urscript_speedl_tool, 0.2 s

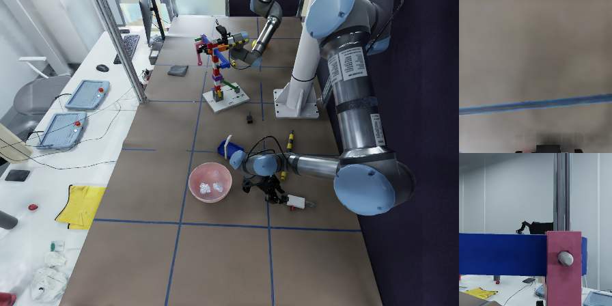R -191 735 1257, -89 -1 -45, -45 -1 89, 17. L 226 989 448, 67 71 -22, 25 7 97, 52. Camera 1016, -1 82 58, 100 2 0

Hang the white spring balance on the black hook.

speedl(in_tool([0.000, 0.000, 0.000, 0.00, 0.00, 0.00]), a=5) # right
rq_move(203) # right
speedl(in_tool([0.002, 0.001, 0.012, 0.00, 0.00, 0.00]), a=5) # left
rq_move(104) # left
